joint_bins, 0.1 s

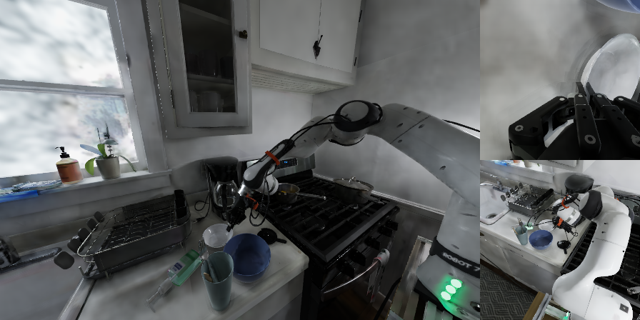R joints 2 52 34 -100 17 156 2, 565 446 28, -7 56 -82, -9 82 57, 6. Camera 48 671 495, 85 -48 -22, -50 -87 -3

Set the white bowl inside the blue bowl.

128 127 128 127 128 127 128 0
